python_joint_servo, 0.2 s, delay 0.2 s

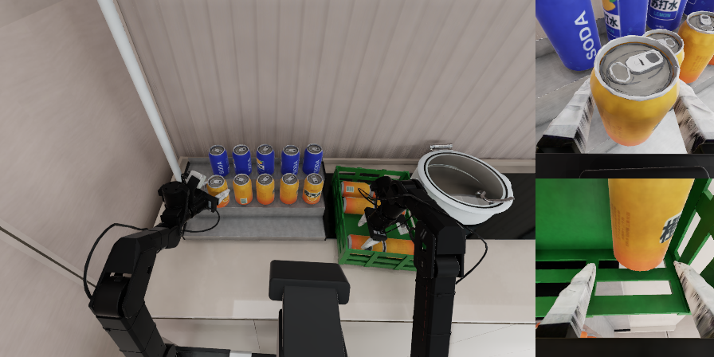R joints 6 122 -115 75 14 99, 374 -250 101, -2 25 -97, -100 3 3, 79. L joints -2 97 -52 -35 -26 7, 456 245 225, 85 -46 -26, -48 -88 -2, 66. Camera -46 46 843, 66 4 -75, 6 -100 -1
right.servo_j([0.111, 2.132, -2.005, 1.308, 0.240, 1.725])
right.gripper.move(0.079)
left.servo_j([-0.033, 1.688, -0.910, -0.613, -0.456, 0.130])
left.gripper.move(0.066)

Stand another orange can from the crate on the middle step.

right.servo_j([0.108, 2.152, -2.024, 1.335, 0.226, 1.722])
left.servo_j([0.009, 1.794, -0.945, -0.695, -0.471, 0.099])
left.gripper.move(0.025)
